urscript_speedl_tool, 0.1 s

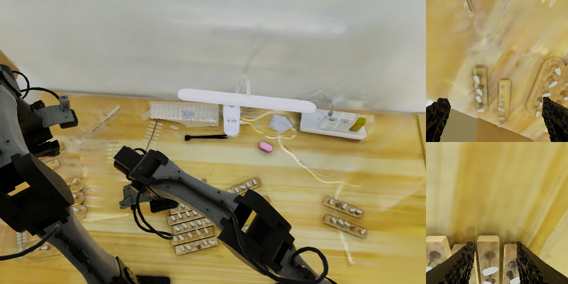R -119 832 186, -1 100 0, -22 -1 98, 43. L -422 745 322, 1 100 0, 46 0 -89, 93. Camera 854, 1 92 39, 100 -1 0

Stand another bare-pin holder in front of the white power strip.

speedl(in_tool([-0.004, 0.005, -0.004, 0.00, 0.00, 0.00]), a=5) # right
rq_move(137) # right
speedl(in_tool([0.000, 0.000, 0.000, 0.00, 0.00, 0.00]), a=5) # left
rq_move(1) # left
